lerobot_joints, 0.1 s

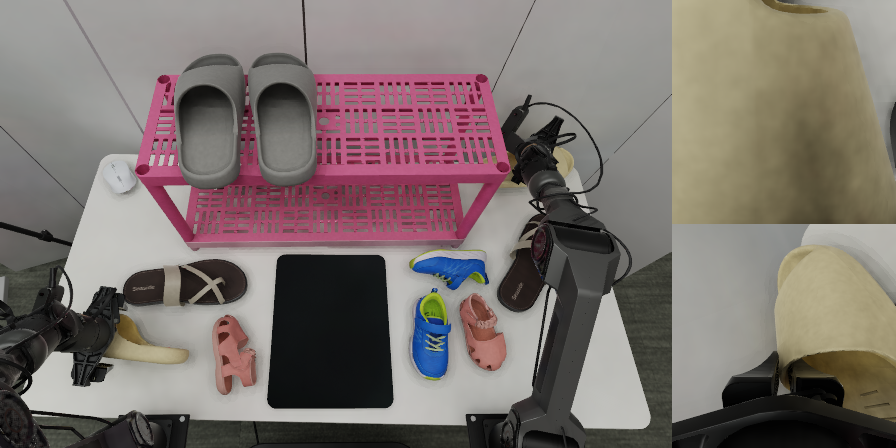R joints -11 145 -110 -68 19 -6, 627 -489 76, 69 -43 -58, -46 37 -81, 8. L joints 30 82 -24 -6 26 -48, 181 404 66, 18 6 -98, 98 -11 17, 98. Camera 2 -3 866, 46 -1 -89, 0 -100 1
{"right_j1.pos": -10.7, "right_j2.pos": 145.2, "right_j3.pos": -109.6, "right_j4.pos": -68.3, "right_j5.pos": 18.9, "right_j6.pos": -5.7, "right_grip.pos": 8, "left_j1.pos": 29.8, "left_j2.pos": 81.9, "left_j3.pos": -23.6, "left_j4.pos": -5.6, "left_j5.pos": 25.8, "left_j6.pos": -48.5, "left_grip.pos": 98}

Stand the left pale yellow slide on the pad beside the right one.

{"right_j1.pos": -11.7, "right_j2.pos": 135.5, "right_j3.pos": -100.9, "right_j4.pos": -62.3, "right_j5.pos": 16.7, "right_j6.pos": -13.3, "right_grip.pos": 0, "left_j1.pos": 29.2, "left_j2.pos": 84.7, "left_j3.pos": -22.8, "left_j4.pos": -6.4, "left_j5.pos": 21.4, "left_j6.pos": -47.6, "left_grip.pos": 100}
